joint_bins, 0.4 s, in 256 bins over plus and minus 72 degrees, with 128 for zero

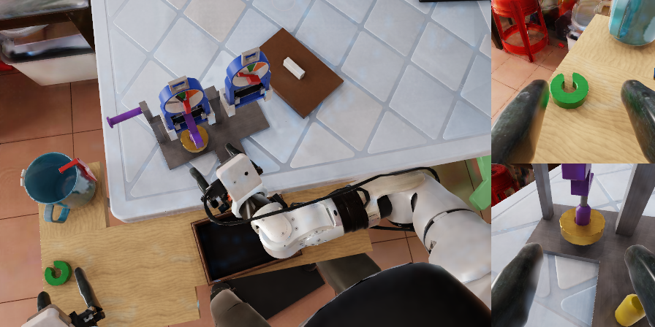R joints -41 -21 69 -10 51 1 -71, 304 1 68, 94 9 -32, 9 -100 -2, 59. L joints 23 69 -6 -5 -67 -18 2, 266 305 55, 93 -2 -36, 0 -100 5, 53. Camera 141 43 680, 21 -13 -97, -54 -84 0

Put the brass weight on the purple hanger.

128 128 128 128 128 128 128 186 127 127 127 130 128 127 127 167
